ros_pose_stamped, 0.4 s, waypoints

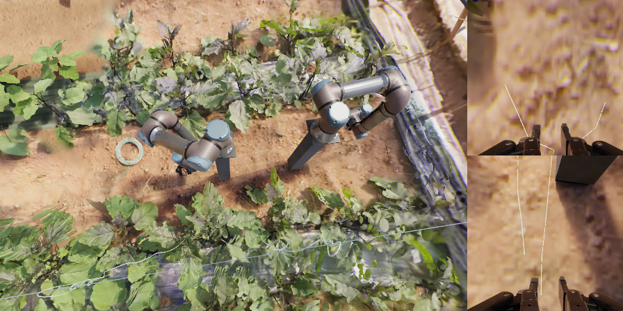R -55 -559 187, 7 17 -98, 99 6 8, 26. L -205 750 277, 0 0 -100, 100 1 0, 26. Camera 475 -292 2102, -30 4 -95, 14 99 0
right_pose: {position: {x: -0.0547, y: -0.5592, z: 0.1868}, orientation: {x: -0.680, y: -0.727, z: -0.086, w: 0.033}}
right_gripper: {position: 0.0263}
left_pose: {position: {x: -0.2053, y: 0.7500, z: 0.2768}, orientation: {x: 0.704, y: 0.710, z: -0.001, w: 0.002}}
left_gripper: {position: 0.0261}

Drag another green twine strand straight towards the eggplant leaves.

finished: true
